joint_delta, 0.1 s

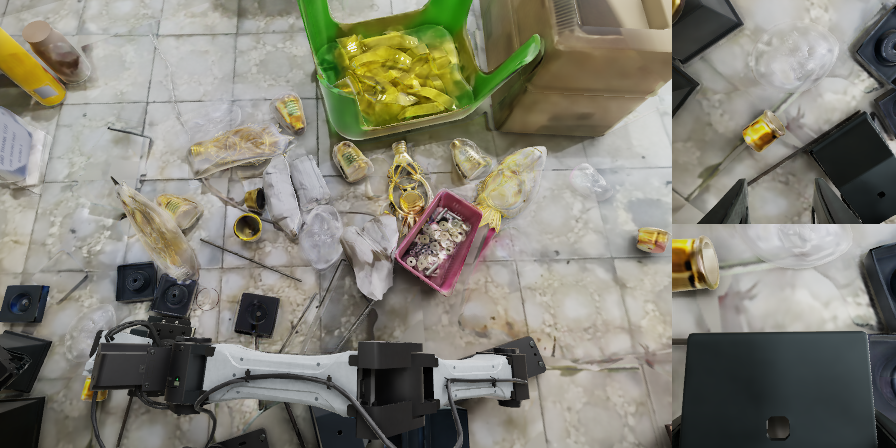R joints 70 141 126 -38 3 4, 218 314 84, 25 54 -80, 91 -42 0, 74. L joints 38 90 91 -82 2 8, 241 453 212, 14 8 -99, 49 -87 0, 32. Camera 148 1 765, 28 -9 -96, -30 -95 0

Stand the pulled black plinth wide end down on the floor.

R500509523468496503459 L500500500500500500499
